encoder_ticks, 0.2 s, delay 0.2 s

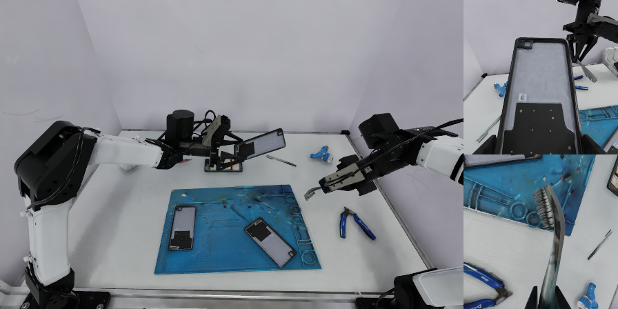R joints 13 74 61 -54 -19 -101, 271 -283 170, 28 39 -87, 82 37 43, 14. L joints -36 114 75 27 50 17, 360 -15 220, 7 -99 -14, -99 -5 -15, 74. Camera -168 5 656, 76 1 -65, 2 -100 1
2192,2886,2741,1432,1827,898,14,1641,3346,2904,2358,2615,2242,74

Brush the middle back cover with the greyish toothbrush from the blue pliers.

2267,2900,2819,1474,1888,921,0,1604,3317,2851,2195,2592,2314,63
